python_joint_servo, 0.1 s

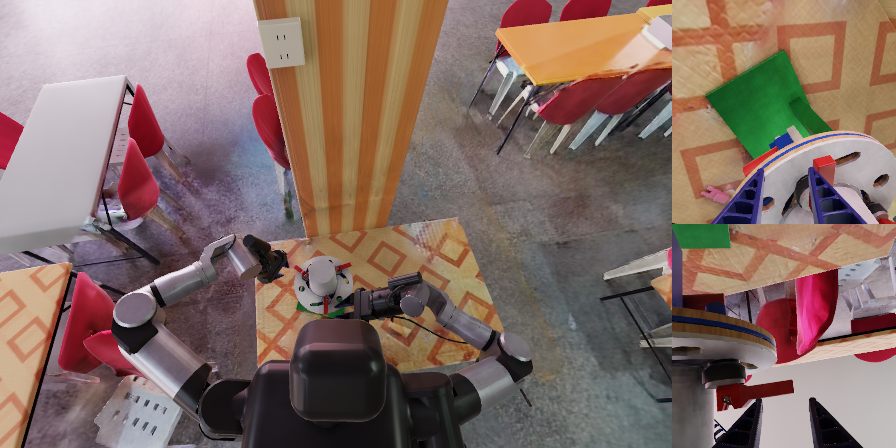R joints -31 -63 38 -123 -100 49 47, 266 -17 278, -3 78 -63, -99 6 11, 31. L joints -88 78 -82 -109 96 57 -15, 411 172 287, 22 -22 -95, 76 -57 31, 30. Camera 37 -32 1314, 48 2 -88, 0 -100 -2
right.servo_j([-0.545, -1.103, 0.657, -2.150, -1.745, 0.849, 0.825])
right.gripper.move(0.031)
left.servo_j([-1.536, 1.366, -1.426, -1.908, 1.673, 0.988, -0.267])
left.gripper.move(0.030)

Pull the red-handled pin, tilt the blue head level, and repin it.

right.servo_j([-0.488, -1.132, 0.632, -2.148, -1.779, 0.837, 0.755])
right.gripper.move(0.039)
left.servo_j([-1.511, 1.426, -1.439, -1.996, 1.596, 0.928, -0.292])
left.gripper.move(0.038)
